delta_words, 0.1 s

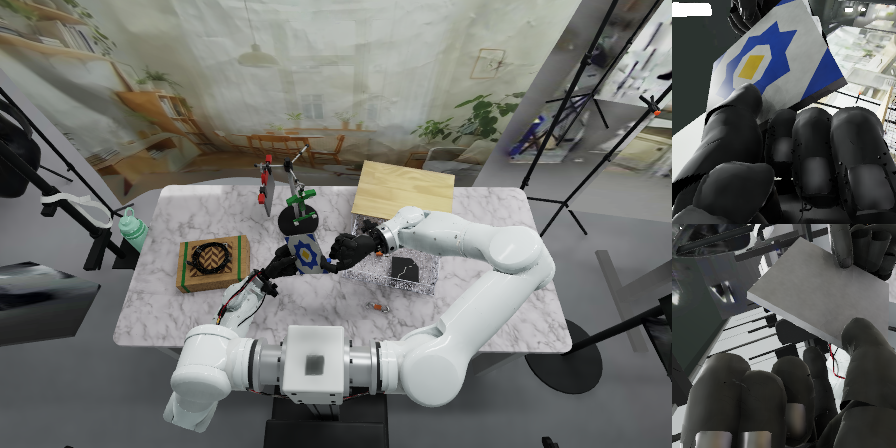R -30 908 454, -68 73 6, 64 55 54, 26, tips 1 -126 192, 18 -150 189, 11 -119 113, 15 -111 103, 21 -115 96. L -126 970 493, 58 -80 -14, 59 29 76, 6, tips -17 148 195, -13 150 194, -11 118 119, -7 115 105, 2 117 92. Camera 1289, -1 85 52, 100 1 0

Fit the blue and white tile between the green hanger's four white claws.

R right 11 down 6 away 5 tipaway 1 cw 2 tipright 1 open 4m500500500l500500500 L left 9 up 8 away 4 ccw 3 tipleft 3 close 6t500500500i500500500m500500500
